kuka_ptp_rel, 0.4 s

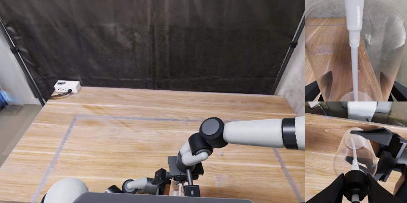R joints -94 52 -102 -122 -30 -29 -53, 262 -80 164, 0 0 -100, -13 99 0, 29. L joints 20 37 -29 -119 5 -9 -62, 261 -87 59, -11 -99 -9, -99 11 0, 63. Camera -59 14 795, 75 3 -67, 5 -100 2

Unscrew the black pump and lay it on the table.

R: PTP_REL {A1 4.80, A2 -3.01, A3 8.15, A4 1.25, A5 -24.70, A6 -25.17, A7 13.59}
R: GRIP(0.0)
L: PTP_REL {A1 -0.03, A2 -0.22, A3 -0.05, A4 0.05, A5 -0.06, A6 -0.04, A7 0.03}
L: GRIP(22.1)
